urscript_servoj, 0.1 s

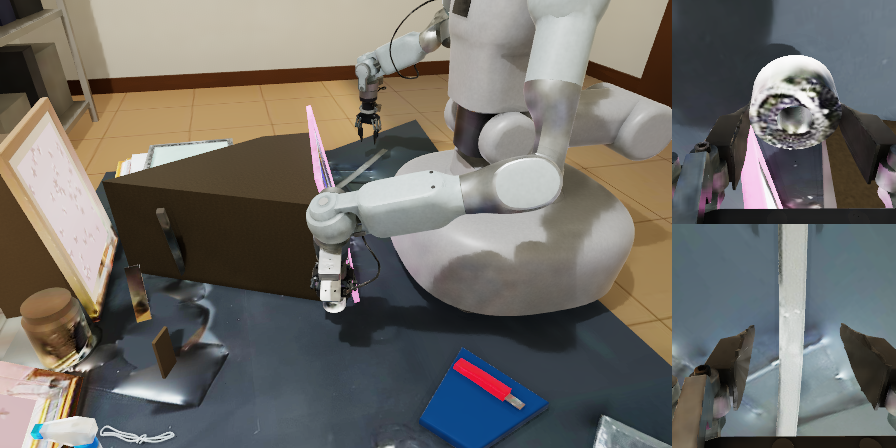R joints -88 44 59 55 144 -7 62, 68 -726 107, -5 -5 -100, -75 66 0, 56. L joints 42 -68 4 -69 -136 -1 -71, 383 133 73, -8 -29 -95, 96 -27 0, 56. Camera 548 946 818, -17 -82 -54, -98 20 0
servoj([-1.5275, 0.7739, 1.0274, 0.9679, 2.5141, -0.1161, 1.0827]) # right
rq_move(101) # right
servoj([0.7324, -1.1799, 0.0766, -1.2069, -2.3768, -0.0259, -1.2452]) # left
rq_move(101) # left

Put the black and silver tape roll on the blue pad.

servoj([0.7613, -1.1520, 0.0588, -1.2389, -2.3877, -0.0325, -1.2427]) # left
rq_move(213) # left
